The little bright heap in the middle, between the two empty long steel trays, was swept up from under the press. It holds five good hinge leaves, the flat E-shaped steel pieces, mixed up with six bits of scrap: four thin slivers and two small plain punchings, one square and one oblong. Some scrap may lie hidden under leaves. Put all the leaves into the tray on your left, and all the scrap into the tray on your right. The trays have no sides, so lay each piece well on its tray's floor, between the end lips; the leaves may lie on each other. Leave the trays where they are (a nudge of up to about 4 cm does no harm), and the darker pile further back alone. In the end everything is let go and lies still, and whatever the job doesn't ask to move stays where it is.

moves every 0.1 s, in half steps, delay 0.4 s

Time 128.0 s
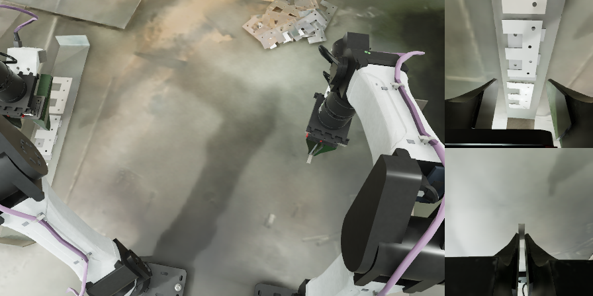C570 R550661307501600502593500464006 L393661323495600507600506492060

R586488489496486499500
R586488491498486498500 L502504498
R584488491498486498500 L502504498
R577490489498486498500 L502504498
R553486489498488500500 L502504498
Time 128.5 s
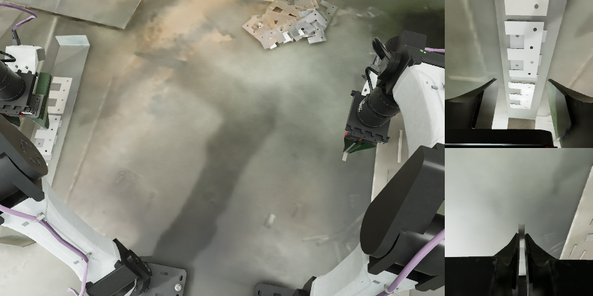C570 R569660308502600505594500466006 L393660324494600508599506492060

R542486487496488501500 L502504498
R535486489496488501500 L502504498
R533488489498490500500 L502504498
R530488486496492503500 L502504498
R524486487496494503500 L502504498
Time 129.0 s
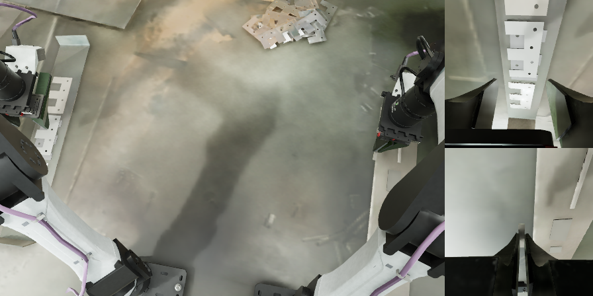C570 R585663309503600505595498470006 L393660324494600508599506492060

R521484492 L502504498
R514484487 L502504498
R512484487
R511484485498496502500 L502504498
R510484488
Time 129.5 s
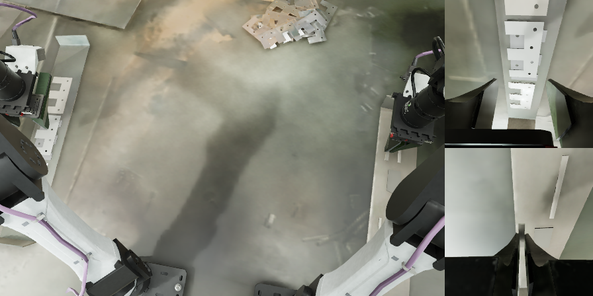C570 R592664310504600506596498473006 L393660324494600508599506492060

R505482487 L502504498
R502482489
R498480492
R498480492
R498480492
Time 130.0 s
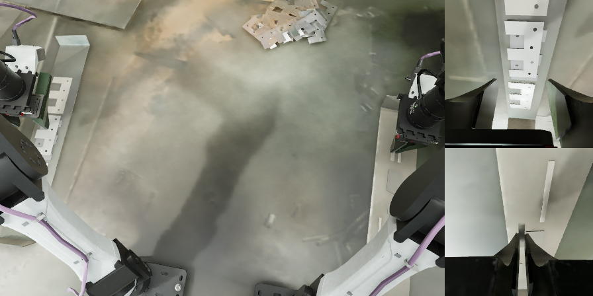C570 R595665309504600505596498473006 L393660324494600508599506492060

R496482493
R496486491
R495488493
R497490496
R498490500
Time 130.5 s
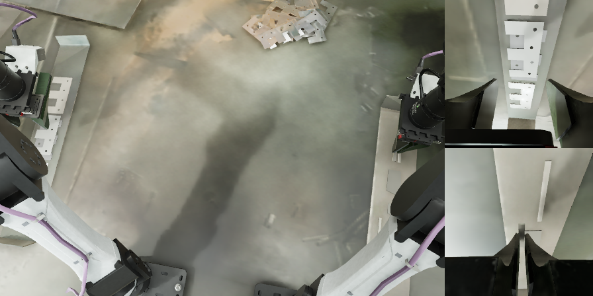C570 R596664309504600505597498474006 L393660324494600508599506492060

R500490502
R501490504
R501490504
R501492504
R501492504
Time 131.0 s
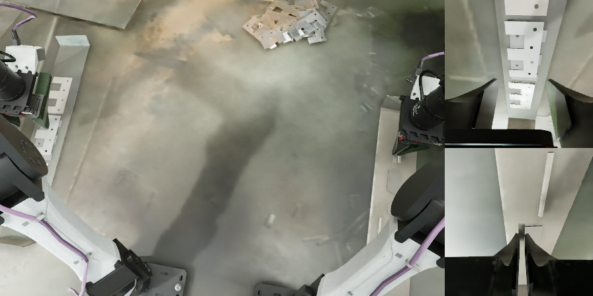C570 R595664308502600503597498475006 L393660324494600508599506492060

R501492504
R501492504
R500494502
R500496502
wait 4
R504508507498500502500
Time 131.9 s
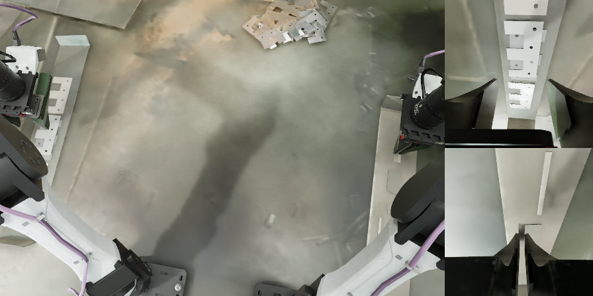C570 R595663308503600504597498475006 L393660323494600508599506492060

R509514513496500503500
R512532518495500503500
R509562515489500508500
R503586505482500512500
R503590504482500512500
R500568500485500509500
R498546498489500506500
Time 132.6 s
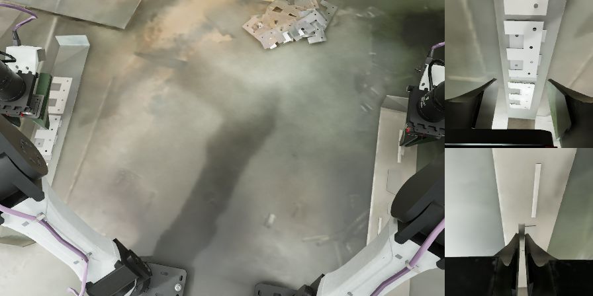C570 R598660312506599508597496475006 L393660323494600508599506492060

R497534495491500506500
R496534493491500506500
R494544491489500506500
R494552491487500509500
R494546491489500508514
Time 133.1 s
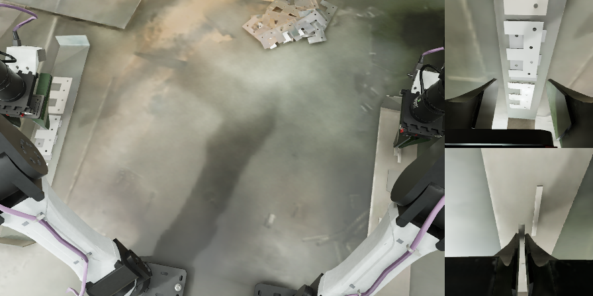C570 R599668314503600504597498475006 L393660323495600508599506492060

R496534493491500506513
R497522495495500503509
R497520495495500503500
R496522493495500503500
R496522493495500503500
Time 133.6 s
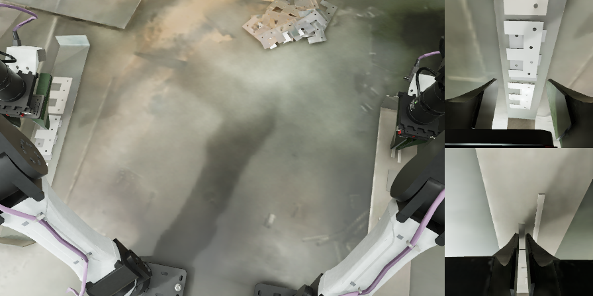C570 R599671314501600502597499475013 L393660323495600508599506492060

R497506495496500503500
R497488495500500500500
R497452496507500495500
R497422496515500491500
R497388496522500485500
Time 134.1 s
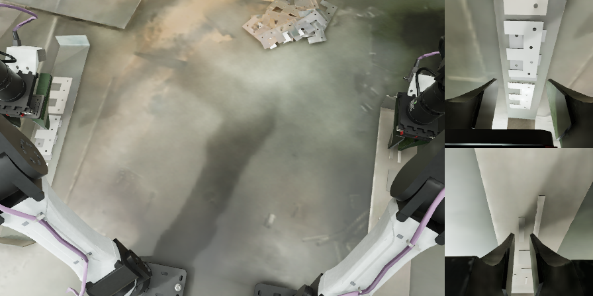C570 R599672314501600501597499475018 L393660323495600508600506492060

R497362495527500482500
R497392495522500485540
R494436491513500491540
R491480487502500498536
R491496485498500500513
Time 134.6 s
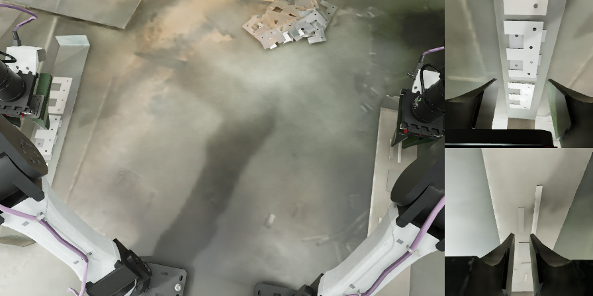C570 R599664314504600506597497475018 L393660323495600508600506492060

R494494489500500500507
R494494491
R495490493
R500484498
R502482502
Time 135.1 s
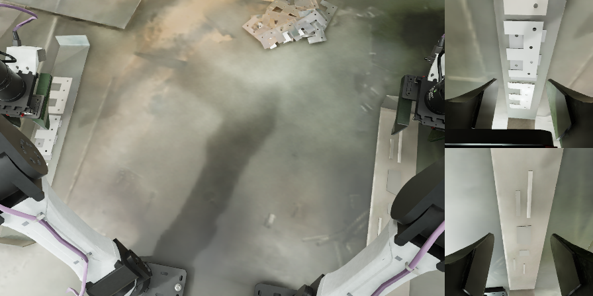C570 R599655314509599513597494475069 L393660323495600508600506492060

R503486504
R503494504
hold
hold
hold
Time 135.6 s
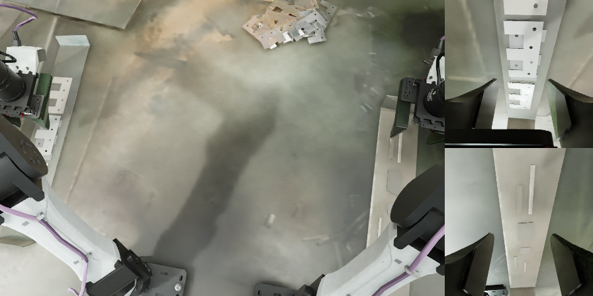C570 R598654313509599513597495475069 L393660323495600508600506492060

hold
hold
hold
hold
hold
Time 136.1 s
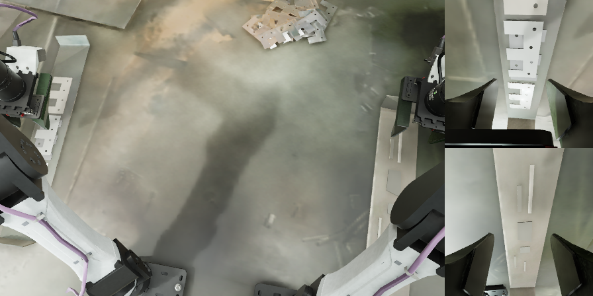C570 R598653313509599513597494475069 L393660323495600508600506492060

hold
hold
hold
hold
hold
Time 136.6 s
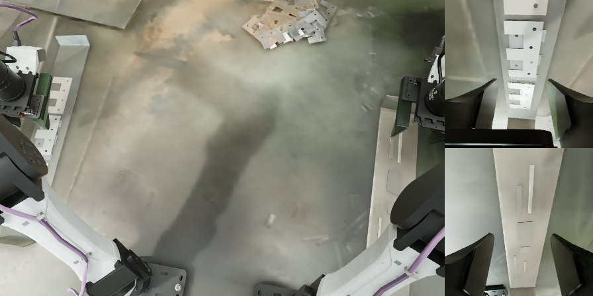C570 R598653313509599513597494475069 L393660323495600508600506492060

hold
hold
hold
hold
hold
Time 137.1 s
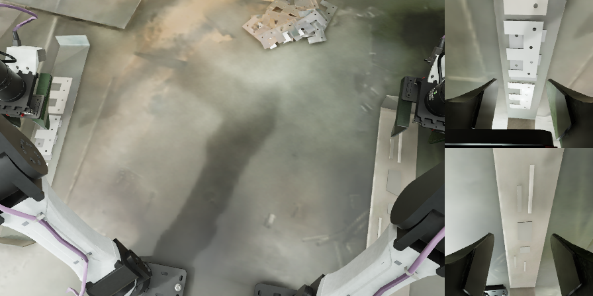C570 R598653313509599513597494475069 L393660323495600508600506492060

done
